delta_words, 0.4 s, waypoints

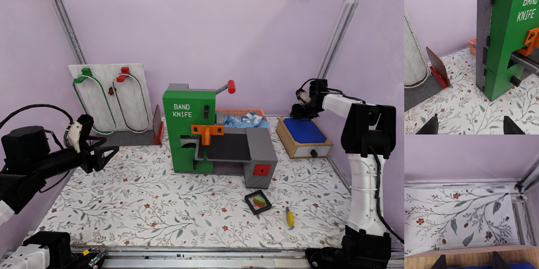R 460 540 793, -2 72 69, 100 0 3, 44. L -286 395 427, 59 26 76, 79 1 -62, 66. Camera 647, -1 64 77, 100 1 0

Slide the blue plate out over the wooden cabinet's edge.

R right 2 down 11 near 14 tipnear 1 close 1 L right 0 tipaway 0 close 1
